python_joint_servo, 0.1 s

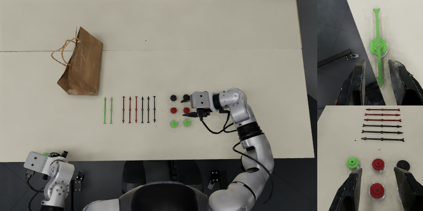R joints -47 -47 35 21 25 4 78, 283 -81 56, -7 82 -57, 100 8 -1, 37. L joints 35 56 18 -32 -109 4 74, 123 368 21, 19 56 -81, 94 -35 -1, 25. Camera 149 7 860, 18 0 -98, -2 -100 0
right.servo_j([-0.813, -0.821, 0.615, 0.371, 0.439, 0.077, 1.353])
right.gripper.move(0.037)
left.servo_j([0.608, 0.976, 0.311, -0.564, -1.905, 0.070, 1.293])
left.gripper.move(0.025)

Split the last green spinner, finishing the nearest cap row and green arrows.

right.gripper.move(0.038)
left.servo_j([0.605, 0.976, 0.310, -0.561, -1.898, 0.075, 1.295])
left.gripper.move(0.026)
